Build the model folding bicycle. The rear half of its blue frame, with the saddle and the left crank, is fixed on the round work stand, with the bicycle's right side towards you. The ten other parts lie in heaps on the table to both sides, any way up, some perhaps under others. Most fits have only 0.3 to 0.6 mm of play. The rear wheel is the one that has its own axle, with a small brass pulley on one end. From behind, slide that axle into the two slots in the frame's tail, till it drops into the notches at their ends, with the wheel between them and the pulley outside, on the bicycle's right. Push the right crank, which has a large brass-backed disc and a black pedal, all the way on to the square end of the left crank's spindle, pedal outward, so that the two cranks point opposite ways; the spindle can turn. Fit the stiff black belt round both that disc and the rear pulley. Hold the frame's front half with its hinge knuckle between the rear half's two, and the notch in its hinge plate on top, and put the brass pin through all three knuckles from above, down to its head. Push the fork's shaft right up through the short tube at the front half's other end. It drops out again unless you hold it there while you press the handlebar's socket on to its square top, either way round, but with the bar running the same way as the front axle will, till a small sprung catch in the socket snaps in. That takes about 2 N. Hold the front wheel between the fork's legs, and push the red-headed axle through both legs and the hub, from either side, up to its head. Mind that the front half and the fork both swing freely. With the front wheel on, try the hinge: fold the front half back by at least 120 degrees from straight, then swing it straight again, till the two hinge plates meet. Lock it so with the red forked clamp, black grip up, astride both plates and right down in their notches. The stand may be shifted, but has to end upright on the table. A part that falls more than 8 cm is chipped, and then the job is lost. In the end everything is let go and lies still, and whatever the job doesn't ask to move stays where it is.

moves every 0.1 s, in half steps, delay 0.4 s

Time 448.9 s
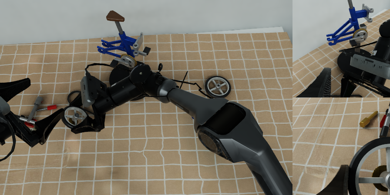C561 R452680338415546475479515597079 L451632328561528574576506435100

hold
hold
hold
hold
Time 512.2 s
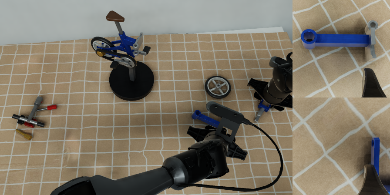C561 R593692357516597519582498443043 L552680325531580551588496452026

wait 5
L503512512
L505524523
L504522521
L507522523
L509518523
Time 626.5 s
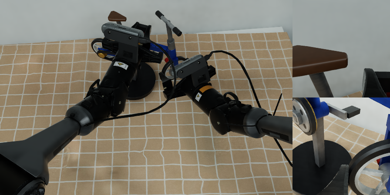C561 R522663367459540582587491549079 L502635379532508594595500468025

L500510496506500497490
L500506498
L500506498
L500506498
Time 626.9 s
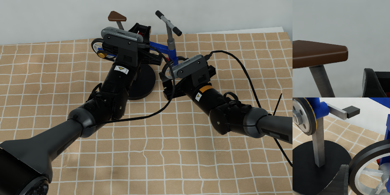C561 R522663367459540582587491549079 L502636379532501595595500468025

L500506498
L500506498
L500506500
L500504500
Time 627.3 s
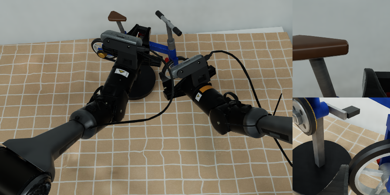C561 R522663367459540582587491549079 L502636379532498595595500468025

L500504500
L500504500
L500504500
L500504500
L500504500
L500504500
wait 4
R500498500502500500521 L498498502
R500500500502500500521 L494494503502498498490
R500500500502500500518 L494496501502498498517
R495500493 L496496502500500500517
R493502491 L496496502500500500514
R493502493 L496488504
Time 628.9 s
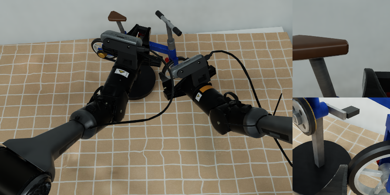C561 R522662368459540582587490548089 L502636379532498595595500468025

R495502493 L498486504
R497502494 L500486504
R496502496 L500486502
R496500496 L500486502
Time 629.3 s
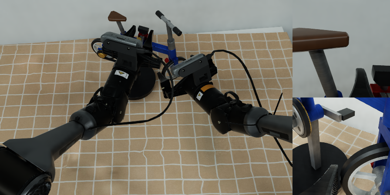C561 R523662368459539583587490548099 L502638378532500595595500468040

R498500498 L500486502
L500488502
L498490502
L498492502
L498494500
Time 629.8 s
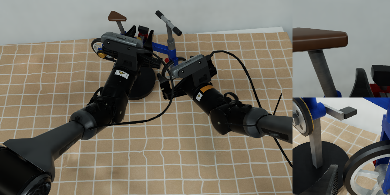C561 R522663368459539582587490548099 L502637378532500595595500468040

L498496500
hold
hold
R500496498 L501496494
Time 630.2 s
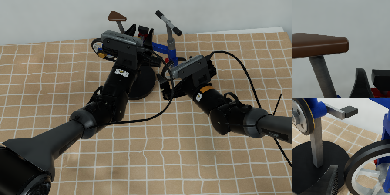C561 R522663368459540582587490548099 L502636379532499595595500468040

R501494494 L503496490
R504490484 L500500482
R509486477 L495506475
R520474466502498502500 L488510460
R529464459506496505500 L486506448
R540446448509492513500 L479502439498498502500
R545432443514486518500 L471502436493496505500
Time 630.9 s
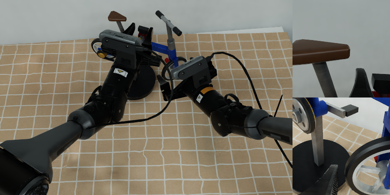C561 R523662366459540582587490548099 L501635378532499595595500468040

R552416435517480524500 L448504440482490516500
R551410427517474526500 L428508442471486525500
R549410421515470524500 L413516434454494531500
R545414419514470520500 L406524425442504530500
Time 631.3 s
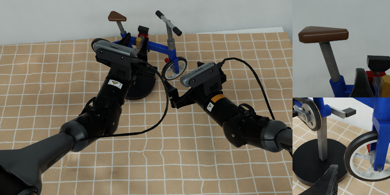C561 R528657358455536582586492550099 L498636370532500595595500468040

R539430424511474511500 L401526414439518523500
R534444431506478505500 L402526406440528515500
R526464451502484500500 L407530401447534502500
R520478464500490498500 L415528398458540493500
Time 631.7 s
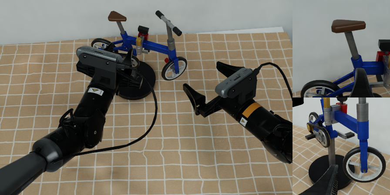C561 R537642347442521578580499560099 L487634360527518595596507472040

R510490481 L431518402479540475500
R507496493 L440506409492538465500
R504500498 L452490426510530461500
R506500501 L460478441523520458500
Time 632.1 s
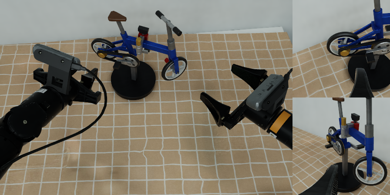C561 R542633337432515572573499569099 L468635346535547581591503459040

R506500501 L474478459524512466500
R504500500 L483482474521506474500
L493488487512504483500
L503492494507504489500
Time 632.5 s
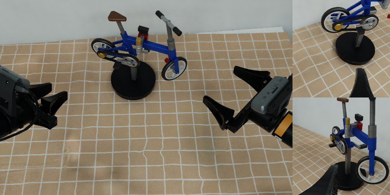C561 R543632336431515571571499570099 L455636333554543572583486446040

L506498499503502492500
L506500499501502494500
L506502499
L506502499
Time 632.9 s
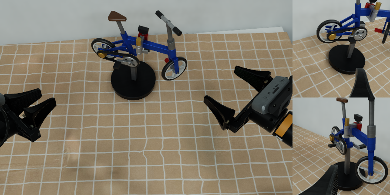C561 R543631335431515571572498570099 L451633328560530574580482442040

L504502498
L504504500
L502504500
hold
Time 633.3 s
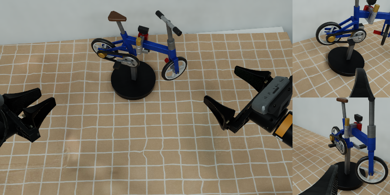C561 R543631335431515571572498570099 L451632328561528574579482442040

hold
hold
hold
hold
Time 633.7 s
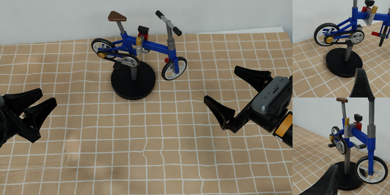C561 R543631335431515571572498570099 L452632328562527574579481441040

hold
hold
hold
hold
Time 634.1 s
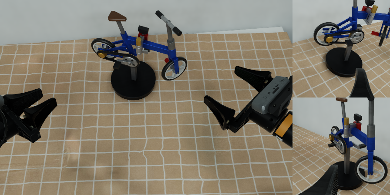C561 R543632336431515571572498570099 L452633328562527574579481441040

hold
hold
hold
hold
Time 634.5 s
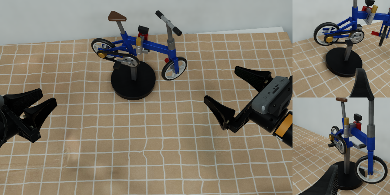C561 R543632336431515571572498570099 L452633328562527574579481441040

hold
hold
hold
hold
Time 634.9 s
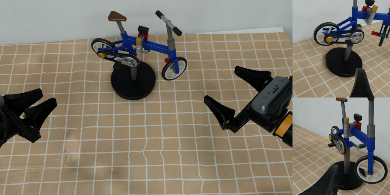C561 R543632336431515571572498570099 L452633328562527574579481441040

done
